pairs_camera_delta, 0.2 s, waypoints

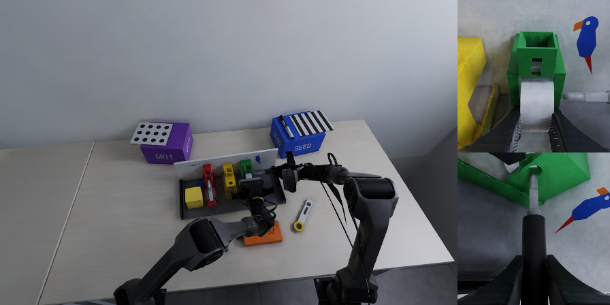R 196 77 960, -69 1 73, -13 -98 -11, 20. L 83 117 934, -13 -51 85, 99 -14 7, 24. Camera 874, -3 -62 -79

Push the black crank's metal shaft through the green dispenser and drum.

R: rotation rx=+0.4 ry=+0.2 rz=+0.2 grip=-20 | L: position x=+0 y=-4 z=-1 rotation rx=+0.5 ry=+0.6 rz=+0.0 grip=-24
